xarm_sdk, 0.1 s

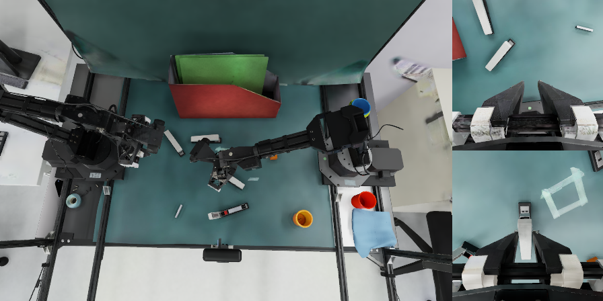R -68 -5 56, 2 0 -100, 86 -50 1, 20. L -29 239 203, -3 -24 -97, -99 13 0, 20. Camera -268 -2 975, 30 -1 -95, 2 -100 1
right.set_servo_cartesian([-68.2, -5.5, 55.9, 179.3, -0.7, 59.9])
right.set_gripper_position(260)
left.set_servo_cartesian([-28.5, 238.6, 202.7, 179.9, -14.3, -97.7])
left.set_gripper_position(256)

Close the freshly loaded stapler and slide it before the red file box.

right.set_servo_cartesian([-68.0, -2.5, 40.9, 179.4, -0.3, 60.1])
right.set_gripper_position(0)
left.set_servo_cartesian([-28.5, 238.3, 202.8, 179.9, -14.3, -97.7])
left.set_gripper_position(246)
